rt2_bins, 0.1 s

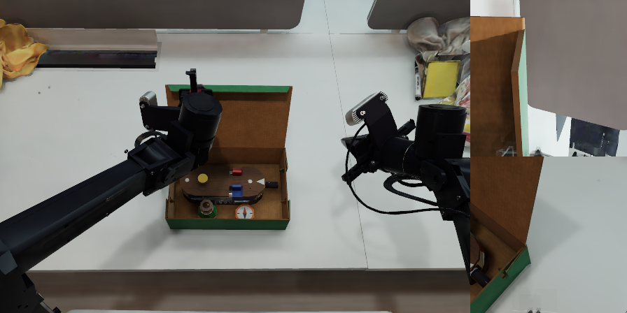R 352 -212 237, 59 49 -65, 64 -77 0, 0. L 453 63 243, 93 1 -37, 37 0 93, 2. Camera -2 -2 848, 46 -1 -89, 1 -100 1

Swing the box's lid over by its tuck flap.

0 128 128 128 128 128 128 255 124 128 128 128 115 128 255
